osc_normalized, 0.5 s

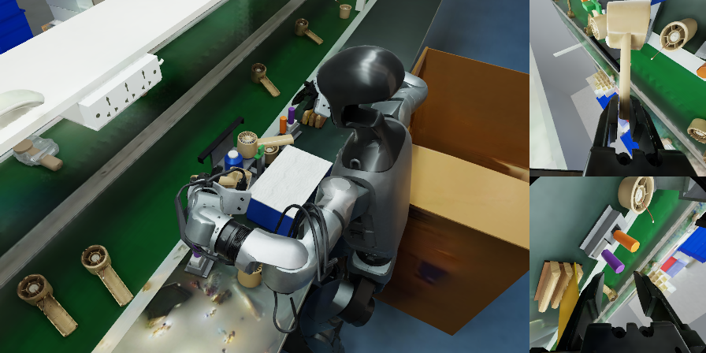R 269 -273 131, 60 14 -78, 61 56 57, 41. L 291 176 220, 56 -65 -51, 1 62 -78, 12. Camera -78 568 801, 33 -59 -74, -87 -48 0

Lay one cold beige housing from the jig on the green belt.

[-0.066, 0.104, -0.139, 0.315, -0.248, 0.373, -0.02, -0.128, 0.210, -0.068, 0.569, 0.046, -0.068, 1.00]
